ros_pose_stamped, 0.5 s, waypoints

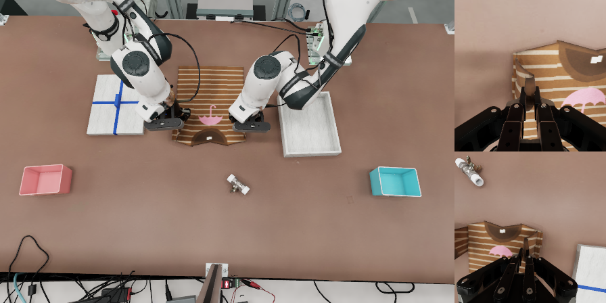R 448 -163 103, 0 12 -99, 7 -99 -11, 12. L 444 87 91, 0 -12 -99, 4 -99 12, 12. Camera 837 30 933, -31 0 -95, -2 100 0
right_pose: {position: {x: 0.4478, y: -0.1625, z: 0.1032}, orientation: {x: -0.998, y: -0.037, z: -0.004, w: 0.058}}
right_gripper: {position: 0.0117}
left_pose: {position: {x: 0.4444, y: 0.0870, z: 0.0908}, orientation: {x: 0.998, y: 0.019, z: -0.002, w: 0.059}}
left_gripper: {position: 0.0118}

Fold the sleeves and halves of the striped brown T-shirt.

right_pose: {position: {x: 0.4584, y: -0.1441, z: 0.0792}, orientation: {x: -0.999, y: -0.029, z: 0.001, w: 0.042}}
right_gripper: {position: 0.0000}
left_pose: {position: {x: 0.4571, y: 0.0780, z: 0.0758}, orientation: {x: 0.999, y: 0.023, z: 0.002, w: 0.040}}
left_gripper: {position: 0.0000}
